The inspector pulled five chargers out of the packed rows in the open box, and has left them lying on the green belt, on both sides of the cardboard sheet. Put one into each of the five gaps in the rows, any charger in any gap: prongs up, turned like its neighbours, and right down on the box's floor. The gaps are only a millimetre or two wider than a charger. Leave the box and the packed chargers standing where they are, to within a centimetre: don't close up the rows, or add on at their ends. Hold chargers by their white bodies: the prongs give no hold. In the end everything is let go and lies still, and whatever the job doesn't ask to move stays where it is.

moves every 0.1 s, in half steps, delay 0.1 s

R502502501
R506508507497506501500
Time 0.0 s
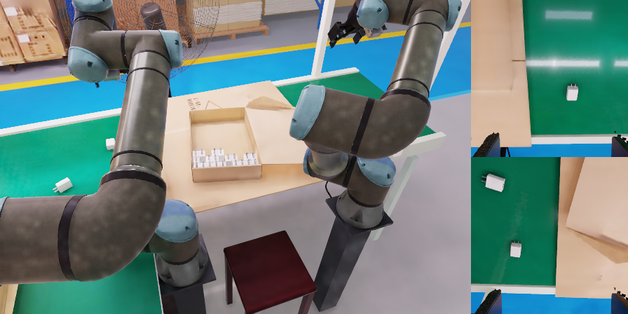C542 R588622524487587547406503467088 L411625462483588544406498467088

R514518514494512504500
R522528522491518505500
R530538527491524507500
R536546534490530509500
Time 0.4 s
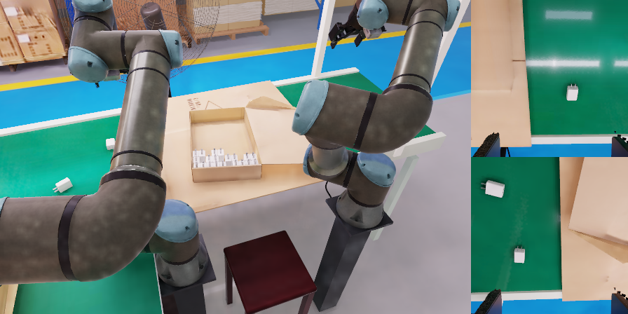C542 R591626527489589544403500476088 L411625462483588544406498467088

R541556538487536510500
R545564539486540509500
R548574541484544509500
R549580543484548509500
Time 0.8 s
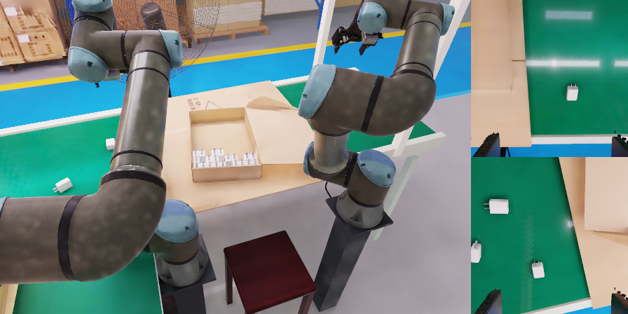C542 R599637534494592539400493501088 L411625462483588544406498467088

R551588544484550509500
R551594540484554509500
R550600537486556509500
R549602534486558507500
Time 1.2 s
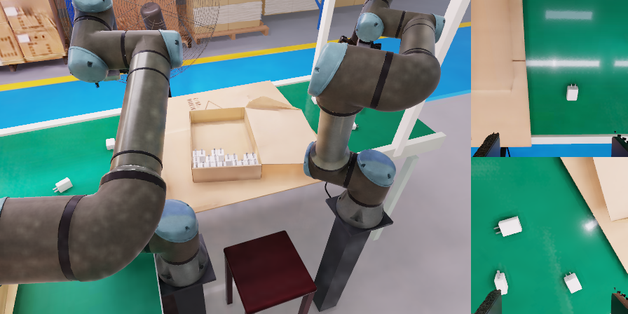C542 R608653541500595531407489534088 L411625462483588544406498467088

R549604533488560504500
R548606526487560501500
R544608520487560501500
R541608516489558500500
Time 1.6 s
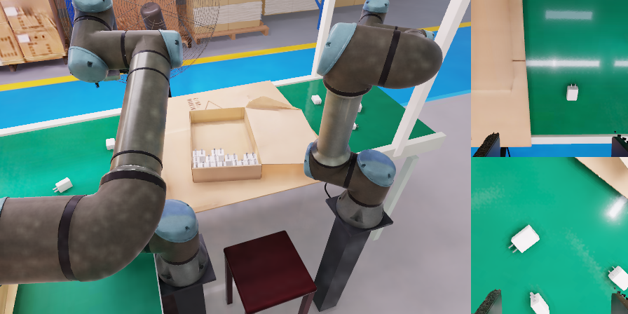C542 R616670546507597523423491563088 L411625462483588544406498467088

R538606513492558499500
R534604507493556497500
R532600502493554495500
R527594498493552495500
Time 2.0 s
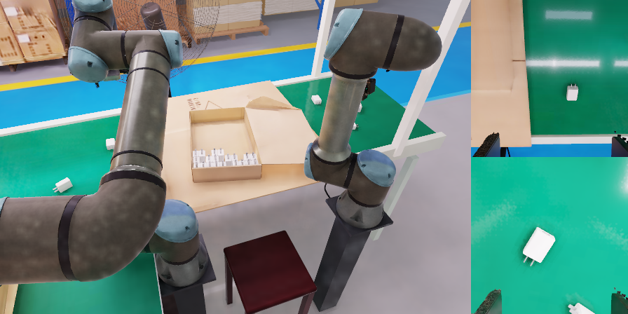C542 R623688548514598513450495587088 L411625462483588544406498467088

R526586495496548494500
R522578494498544495500
R518570492499538493500
R514562491499534493500
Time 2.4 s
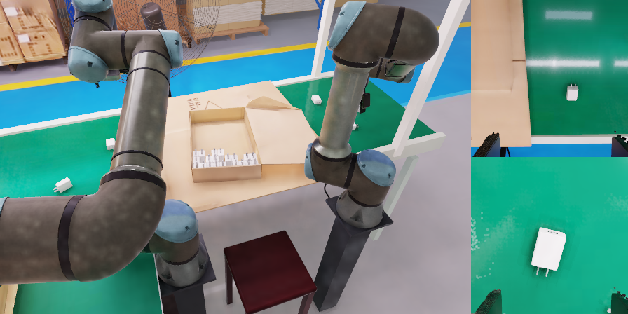C542 R627704547521598506478499598088 L411625462483588544406498467088

R513552490499528493500
R510542491500524496500
R507532494500516496500
R503520497501510498500
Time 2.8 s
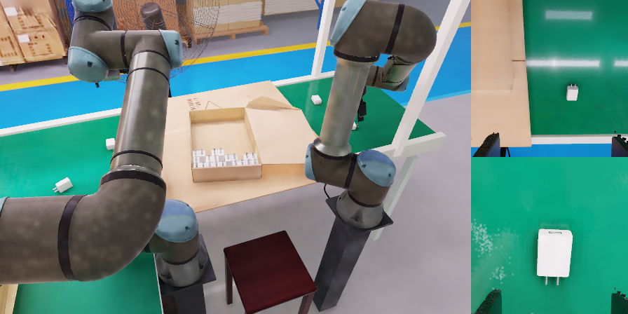C542 R630712545525597501495500600088 L411625462483588544406498467088

R501510498
hold
hold
hold
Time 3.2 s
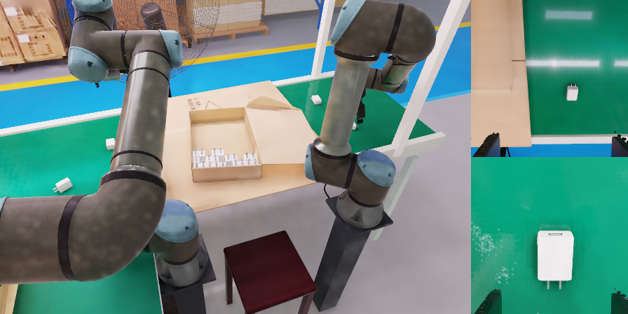C542 R630714545526597501498500600088 L411625462483588544406498467088

hold
R502512501500500500471
R502524501500500500470
R504534501500500500472
R502522501500500500489
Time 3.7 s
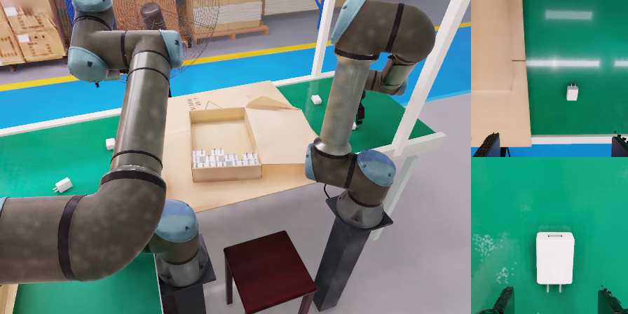C542 R630718545526597501498500600058 L411625462483588544406498467088

R502522501
R498524499
R498534499
R498528499
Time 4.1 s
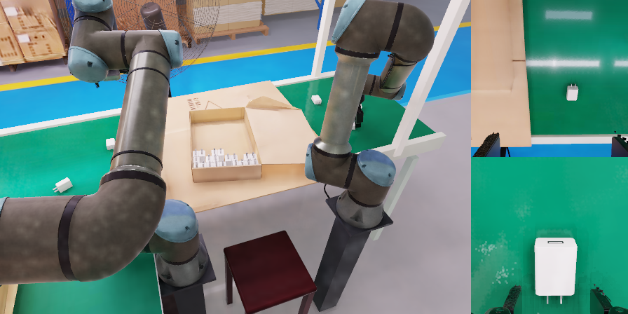C542 R630721545526597501498500600059 L411625462483588544406498467088

R498522499
R498512499498500499460
R498506499498500499460
R499500502500500500460
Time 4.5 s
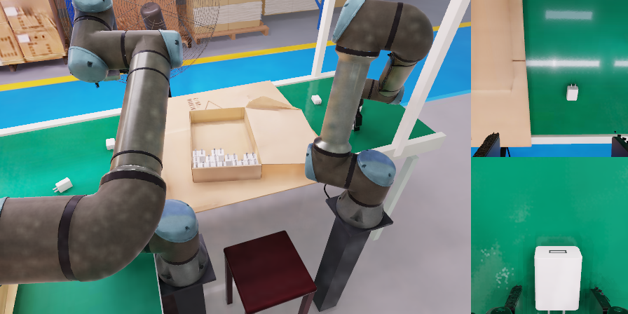C542 R630725545526597500498500600049 L411625462483588544406498467088

R499498502500500500460
R499496502500500500466
R500496500500500500466
R501492503502500501466
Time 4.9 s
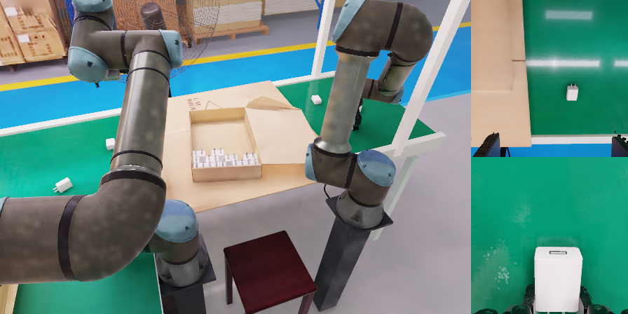C542 R630725545526597500499501600034 L411625462483588544406498467088

R501490503
R492492503500486500490
R482496508498470499490
R476498512500458500490
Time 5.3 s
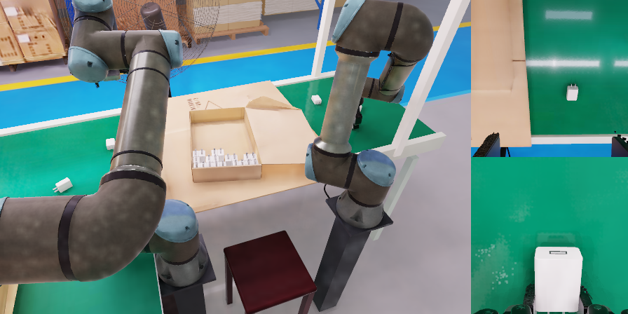C542 R629724546526597502491500600035 L411625462483588544406498467088

R474500511500458500490
R477500510500458500490
R475500509500458500490
R477500510500458500490
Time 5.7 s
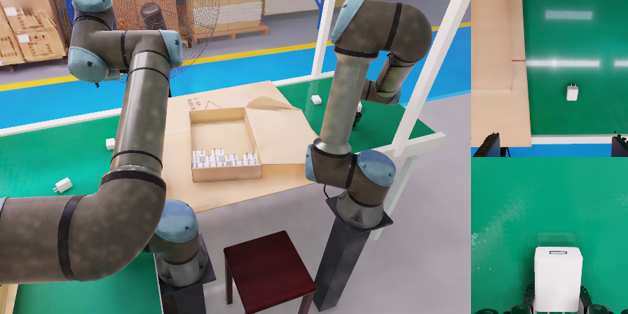C542 R625724548524597508468500595035 L411625462483588544406498467088

R475500509500458500490
R474500511500458500490
R475502509500458500490
R474500511500458500490
